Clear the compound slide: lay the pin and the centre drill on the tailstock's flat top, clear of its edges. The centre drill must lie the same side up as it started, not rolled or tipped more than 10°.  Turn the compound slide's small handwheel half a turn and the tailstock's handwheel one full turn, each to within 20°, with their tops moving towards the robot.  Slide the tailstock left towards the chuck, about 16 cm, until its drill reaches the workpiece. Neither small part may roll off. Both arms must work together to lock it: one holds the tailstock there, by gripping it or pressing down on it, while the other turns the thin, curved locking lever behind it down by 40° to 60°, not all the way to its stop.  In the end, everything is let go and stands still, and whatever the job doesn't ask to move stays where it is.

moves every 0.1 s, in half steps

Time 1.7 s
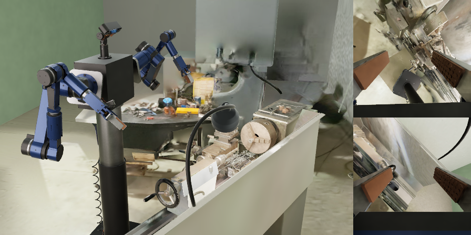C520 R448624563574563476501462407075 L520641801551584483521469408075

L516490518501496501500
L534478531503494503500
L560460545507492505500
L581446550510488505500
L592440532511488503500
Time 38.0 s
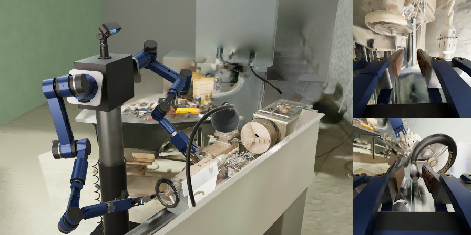C520 R464710580572521566567456441035 L526714677566570473555430455028

R478470476503502506500 L483442511500508511515
R494464476508506517510 L507428505496512520532
R511462476513508529510 L526424498497516527524
R521460478514510530517 L557428488498514524519
R522460480514510530511 L572436478496510520507
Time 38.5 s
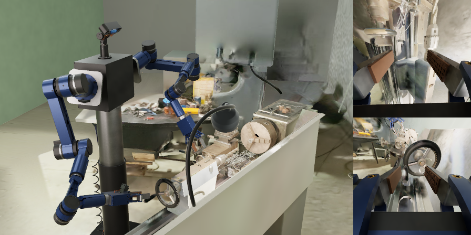C520 R464700573571530563570478432049 L530697675547581465562441447063

R522462483516510532509 L581462467498504510500
R523462481516510532500 L584486458
R523460481514508530500 L564514460
R523460481513508532500 L552532465
R521466481512508527500 L538544473
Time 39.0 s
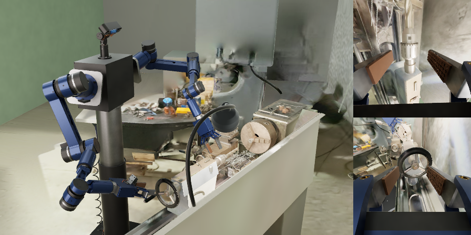C520 R470691569565542563566510425054 L549697665545581463562442447064

R518470484509508522500 L528548480
R509484492505504512500 L519546482
R504494499 L518540484
L512530489
L509522492
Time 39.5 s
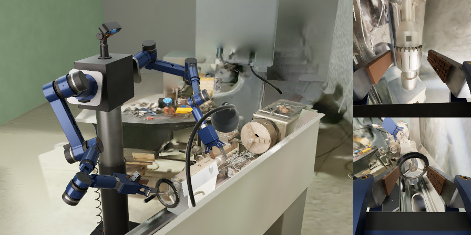C520 R472688567564545563563517424054 L554707661545582464563442448064

L504512496499500501495
L500504500499500501495
L500502503500500500495
L501502501500500500489
L500502500500500500489
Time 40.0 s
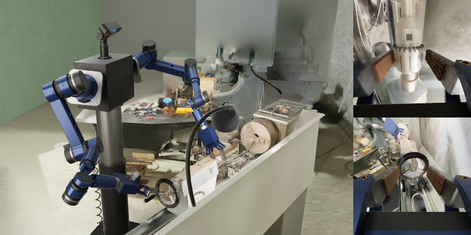C520 R472688567564545563563517424054 L554708660544582463563442448054

L499500501500500500489
L500500500500500500489
L500500500500500500489
L500500500500500500489
L500500500500500500495
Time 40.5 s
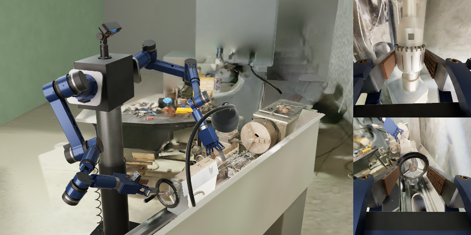C520 R472688567564545563563517424054 L553708661544582463563443447046

R527496508502504509500 L504500504500500500495
R556490516506508519500 L509500510500500500495
R584482526507510526500 L515500519500500500505
R598478532507512531500 L520500525
R603476535507512531500 L528500534
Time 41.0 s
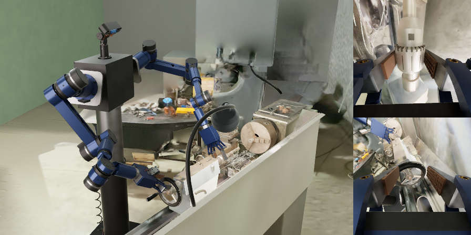C520 R489685573558555560549535420054 L556708664543582462563442448046

R606474536509510530500 L531500537
R603476538509510530500 L534500540
R602480540509512530500 L534500540
R596488548506510527500 L534500540
R590494553503508524500 L534500540
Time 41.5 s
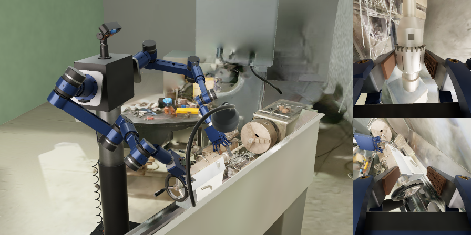C520 R513682581548566558529551419054 L563708673543582462563442448046

R581504561502506520500 L534500540
R574510565499504517500 L534500540
R564518569499504514500 L535500541
R558522572498504510500 L535500541
R549530571495502510500 L531500537
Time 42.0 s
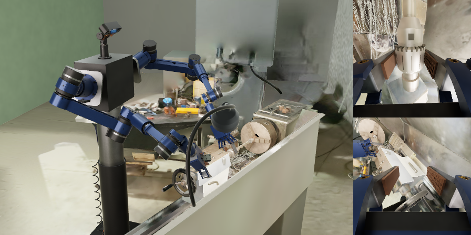C520 R531686597541573555515554417054 L572708683543582462563442447046

R546532574495500510500 L528500534
R545534573495500507500 L524500529
R545534573495502507500 L522500526
R537528564497502506500 L519500521
R530522554497500506500 L516500518
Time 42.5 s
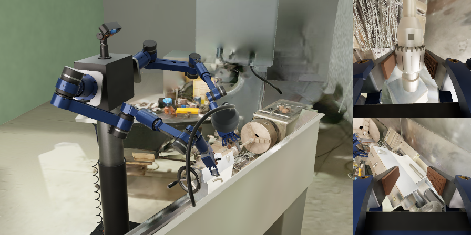C520 R544696616536578551509551415054 L578708690544582463563443447046

R516512529 L511500512
R505502509 L508500512
L505500506
hold
hold
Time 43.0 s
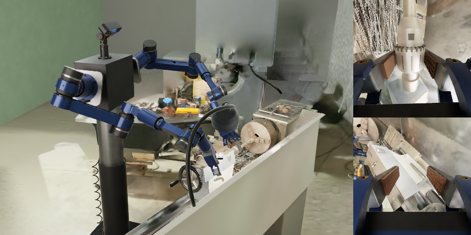C520 R545696620535579551509551415054 L579708692544582463563443447046

hold
R501508504500500500460
R500514508499500501460
R500516511497500503460
R501518510497502503476
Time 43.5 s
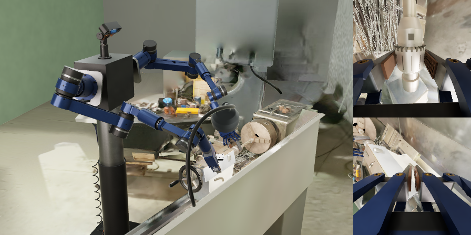C520 R546699620535580549508550414003 L579708692544582463563443447046

R502520511500500503495
R501520510
R500520506499500501500
R498520504
R500520503
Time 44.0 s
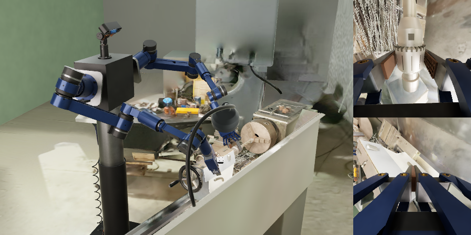C520 R546703622533581549507549413000 L579708692544582463563443447046

R500522500
R497522497
R495522494500502503500
R492524491
R491526490497500503500
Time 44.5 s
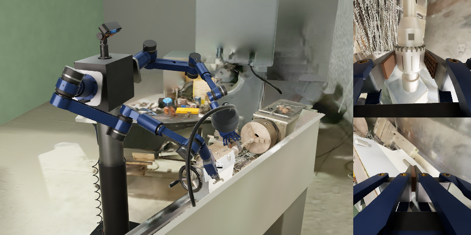C520 R545710622532581548506549413000 L579708692544582463563443447046

R489528488496500504500
R492528491496502504500
R495528494
R494530497498500504500
R497530497
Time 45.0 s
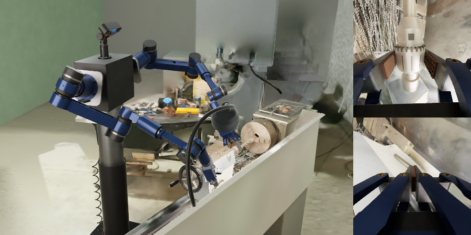C520 R543718620530584546504547412000 L579708692544582463563443447046

R500530497497502503500
R500526500
R500522503498500504500
R499514501
R500510500
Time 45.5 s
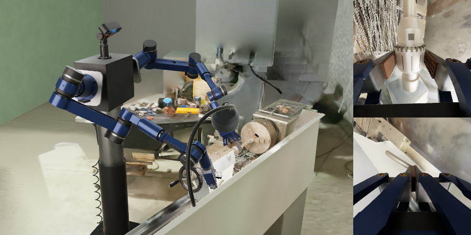C520 R543723620528585544502545411000 L579708692544582463563443447046

R500506500
hold
hold
hold
R500478497500500497500
R497456494503500494500
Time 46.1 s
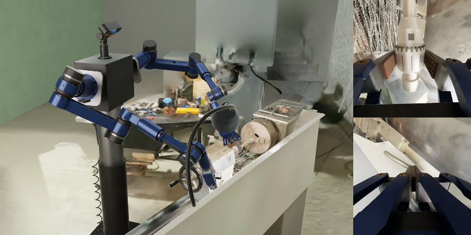C520 R543721618529585544502546411000 L579708692544582463563443447046

R498436491506498492500 L501500501500500500520
R498424491506498492500 L500500500500500500520
R496422484506498492519 L500500500500500500517
R494422481506498492519 L500500500500500500505
R493424471505498493540 L487480507
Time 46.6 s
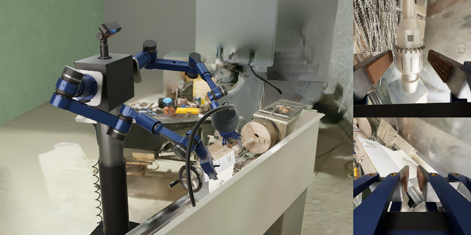C520 R541702615534580550507550414020 L579708692544582463563443448064

R494426470503498494540 L475462512
R496436472502500496530 L468446518
R494446476502500496512 L462434521
R496472487 L468440518
R502494496 L474452516
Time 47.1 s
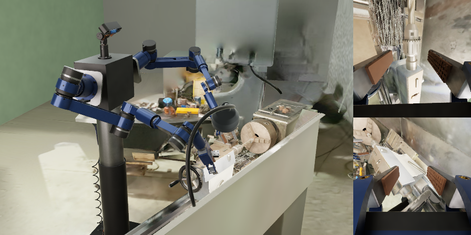C520 R540689610536578551510552415054 L570695697544582463563443447064

L486474508
L497492503
hold
hold
hold
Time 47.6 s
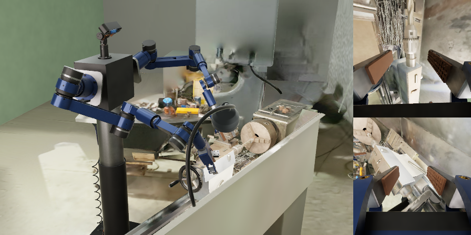C520 R540689610536578551510552415054 L569692698544582463563442447064

hold
hold
hold
hold
hold
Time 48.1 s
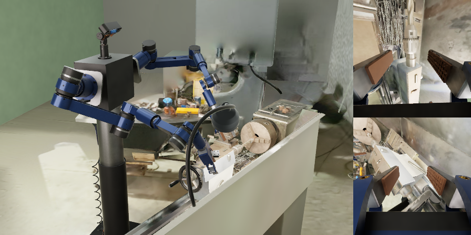C520 R540689610536578551510552415054 L569692698544582463563442447064

hold
hold
hold
hold
hold
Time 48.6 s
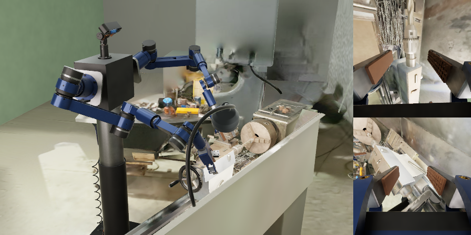C520 R540689610536578551510552415054 L569692698544582463563442447064

done
